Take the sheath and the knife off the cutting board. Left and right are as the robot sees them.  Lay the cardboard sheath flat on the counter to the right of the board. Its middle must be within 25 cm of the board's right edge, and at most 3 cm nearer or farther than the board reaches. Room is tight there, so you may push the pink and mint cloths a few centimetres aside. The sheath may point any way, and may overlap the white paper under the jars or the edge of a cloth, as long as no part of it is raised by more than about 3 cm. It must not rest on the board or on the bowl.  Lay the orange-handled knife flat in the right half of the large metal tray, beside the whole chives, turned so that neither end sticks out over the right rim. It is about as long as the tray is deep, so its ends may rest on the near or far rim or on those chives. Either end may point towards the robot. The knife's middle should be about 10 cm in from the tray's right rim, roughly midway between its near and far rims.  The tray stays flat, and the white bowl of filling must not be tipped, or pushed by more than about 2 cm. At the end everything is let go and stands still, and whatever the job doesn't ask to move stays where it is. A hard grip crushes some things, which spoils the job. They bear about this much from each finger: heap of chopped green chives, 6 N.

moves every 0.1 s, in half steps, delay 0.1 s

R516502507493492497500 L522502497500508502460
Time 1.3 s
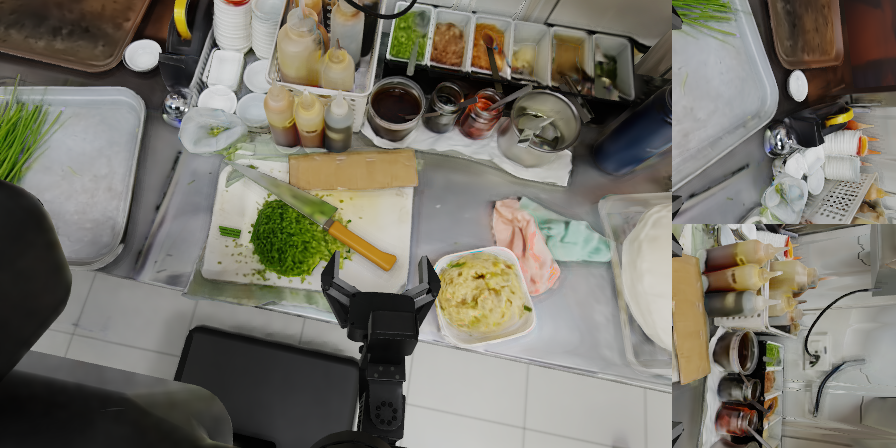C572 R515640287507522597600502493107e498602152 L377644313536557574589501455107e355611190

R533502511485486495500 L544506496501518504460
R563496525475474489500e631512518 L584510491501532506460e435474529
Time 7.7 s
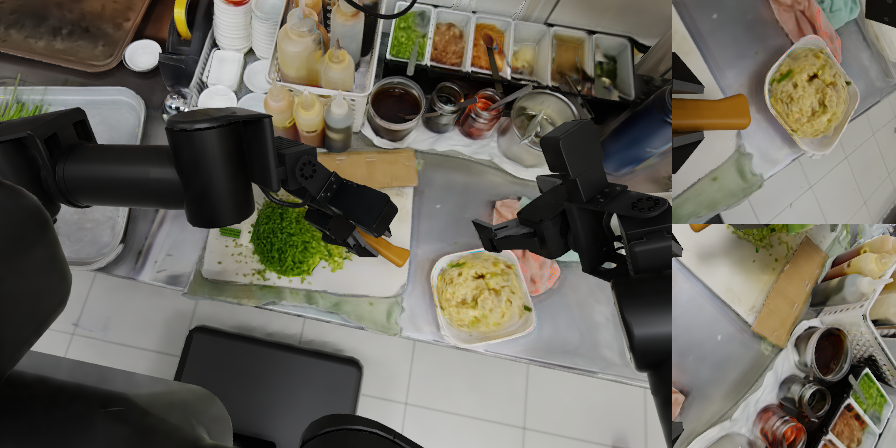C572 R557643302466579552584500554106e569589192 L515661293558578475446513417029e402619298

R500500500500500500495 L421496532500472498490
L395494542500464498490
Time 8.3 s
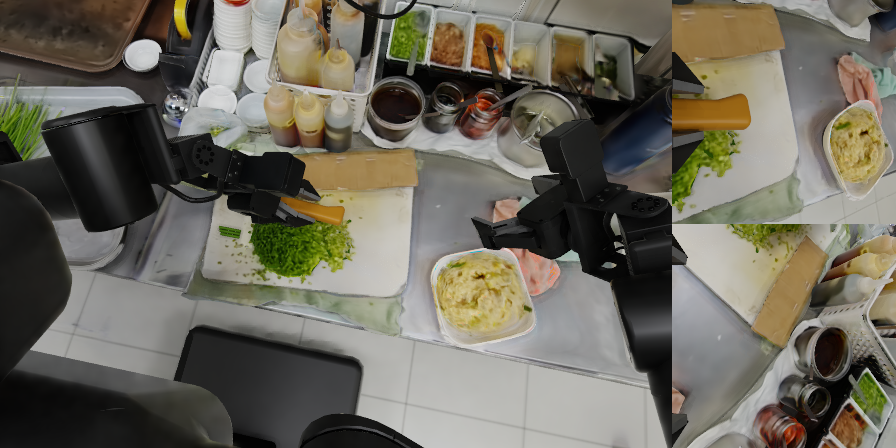C572 R557643302466579552584500554100e569589192 L486658306565576499480515403029e376626290

L378500548498456498490
L378502550496458499490
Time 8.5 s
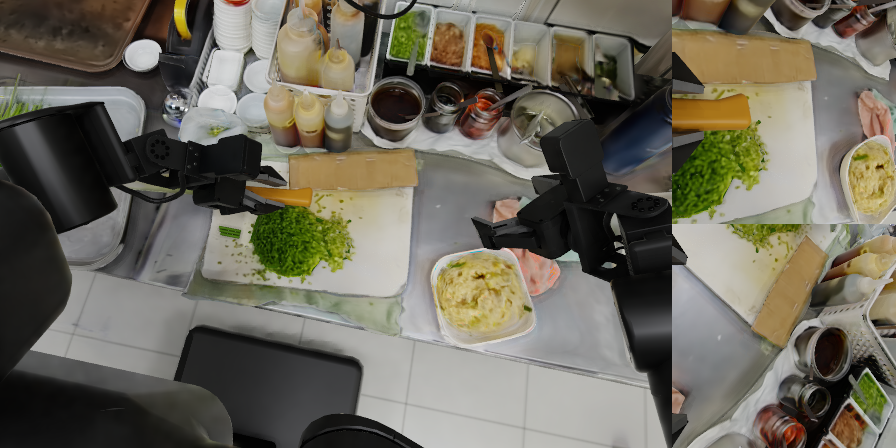C572 R557643302466579552584500554100e569589192 L474656312565576509496515401029e367628284

L377506554496456499490
L378508560498456498490
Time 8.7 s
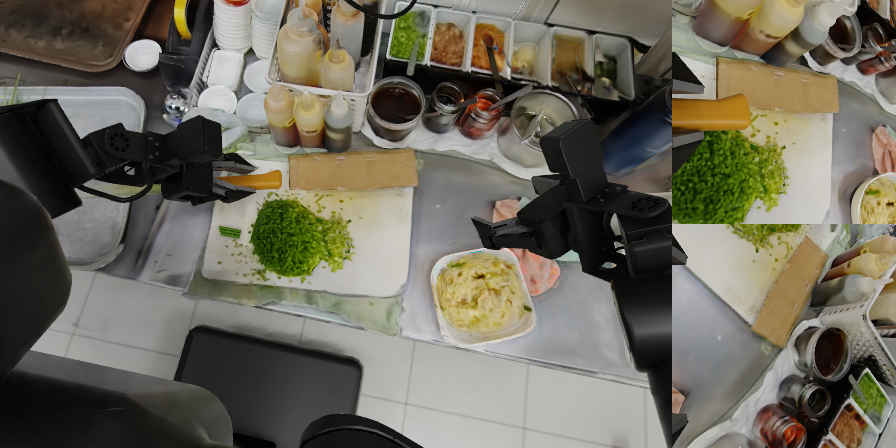C572 R557643302466579552584500554100e569589192 L462656318563575519512514402029e360629277

L384512559498450498490
L388512560500444500490
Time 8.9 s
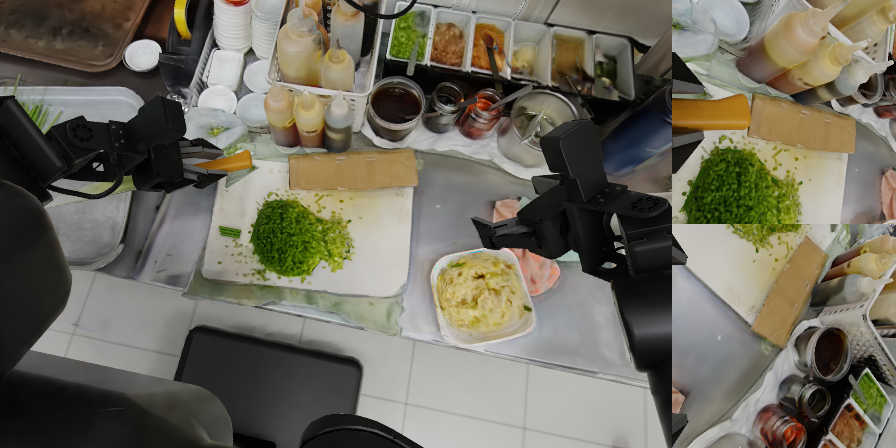C572 R557643302466579552584500554100e569589192 L449656325560575529528514405029e355631270

L394514559500444498490
L397514562500442498490
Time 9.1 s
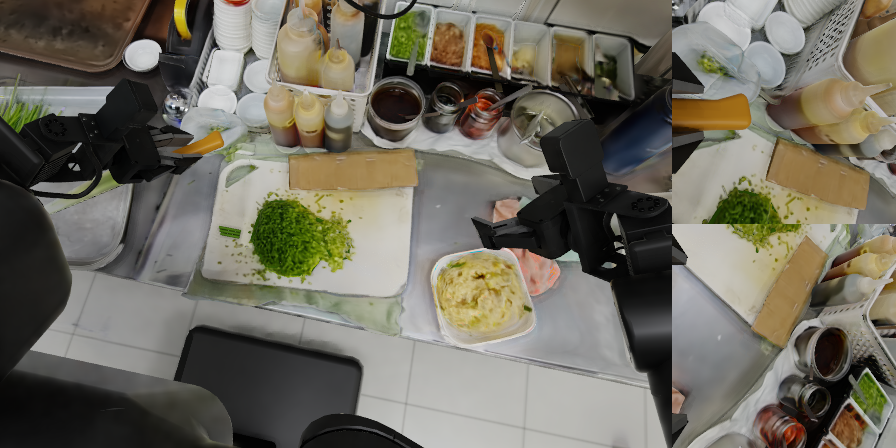C572 R557643302466579552584500554100e569589192 L438657332553574541547515413029e355633262

R488506509499490496500 L396518566500442498490
R475514518496482493500 L398518568499444496490
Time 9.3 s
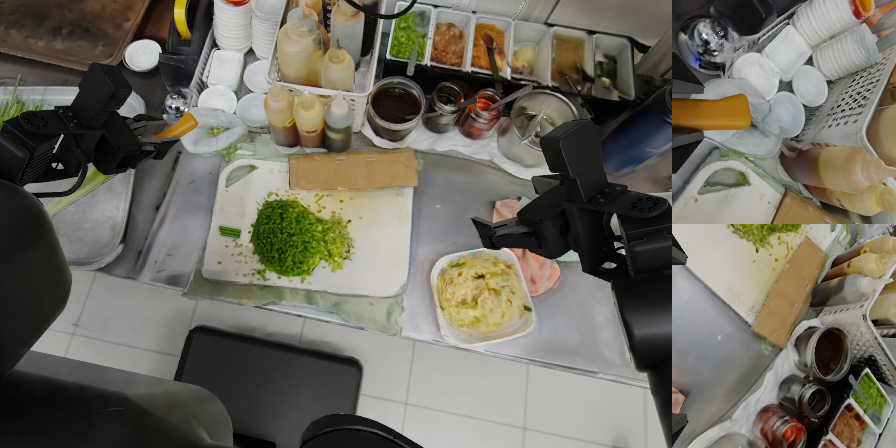C572 R556643302466579551583500556100e569588193 L427657339543573552564515425029e358636257

R456526532493466485500 L395522571500442498490
R442534544492454481500 L397520572500442498490
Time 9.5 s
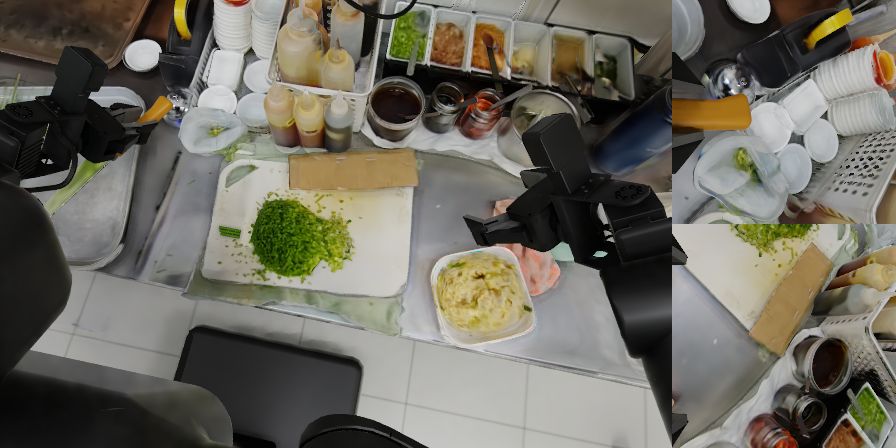C572 R553645305465581547578498563100e572584198 L416659346532573561579515440029e363639254

R435538547489450478500 L401520571499444496490
R435542547486450476500 L402516575500442498490e567512524
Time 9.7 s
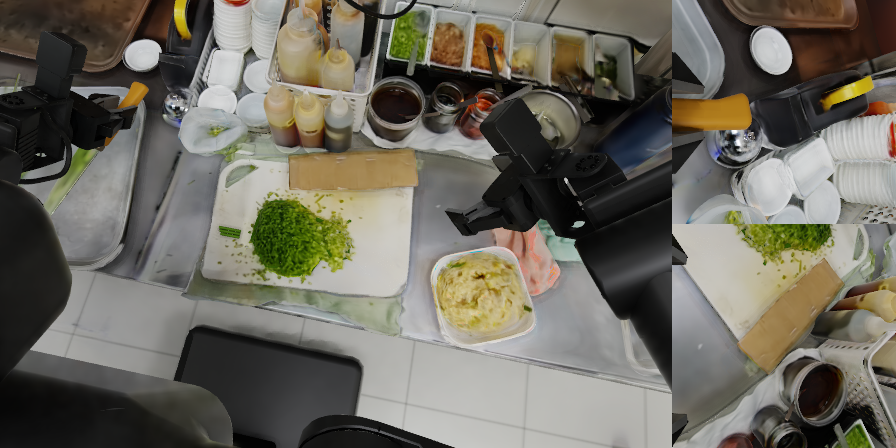C572 R546648310463585538566495575100e575575210 L405661354519572566589515458029e370641253

R435544547486448476500 L420518563500448498490e566506530
R436550543485448477500 L434518552499454496490
